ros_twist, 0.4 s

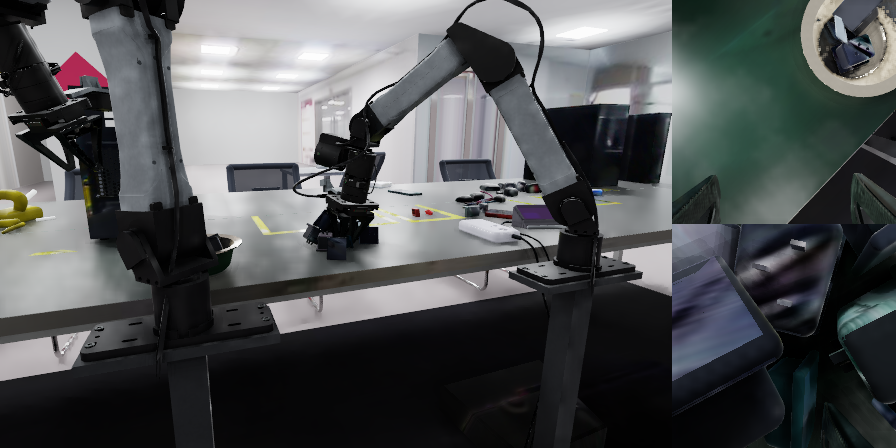R 320 -10 25, 16 15 -98, 24 -96 -11, 38. L 256 458 205, 28 -29 -92, -70 -72 1, 67. Camera -446 277 237, 92 -32 -22, -33 -94 0

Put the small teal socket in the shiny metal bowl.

right_twist: {linear: {x: -0.001, y: 0.001, z: 0.001}, angular: {x: -0.01, y: 0.01, z: 0.01}}
right_gripper: {position: 0.000}
left_twist: {linear: {x: 0.000, y: 0.000, z: 0.000}, angular: {x: 0.00, y: 0.00, z: 0.00}}
left_gripper: {position: 0.068}
